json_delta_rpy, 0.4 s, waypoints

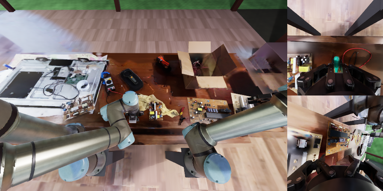R 382 -739 134, 16 70 -70, -4 71 70, 87. L 292 73 38, 0 0 -100, -2 100 0, 21. Camera 75 2 775, 48 1 -88, 1 -100 -1

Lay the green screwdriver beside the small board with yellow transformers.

{"right": {"position": {"x": 0.0, "y": -0.1, "z": 0.1}}, "left": {"position": {"x": -8.9, "y": -17.1, "z": -3.6}, "rotation": {"roll": -0.1, "pitch": 0.0, "yaw": -1.0}, "grip": 0.00}}
